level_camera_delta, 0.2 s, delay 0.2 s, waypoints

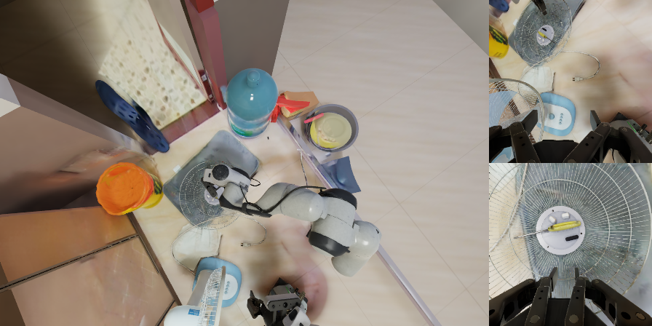R -131 1073 66, -11 99 -5, -59 -3 80, 32. L 71 804 -391, -27 95 18, 96 28 -6, 87. Camera 1191, 0 99 17, 100 0 0

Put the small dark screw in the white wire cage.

R539490517498506505505 L500500500500499501500
